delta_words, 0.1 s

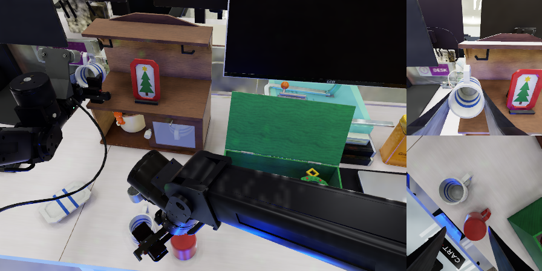R -61 518 241, -23 95 22, 71 1 70, 69. L -274 387 563, 16 8 98, 99 -1 -16, 54. Camera 607, 0 72 69, 100 0 0

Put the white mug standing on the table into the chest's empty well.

R left 22 away 5 tipnear 1 tipright 1 open 1 L right 1 up 2 near 19 tipaway 1 close 9
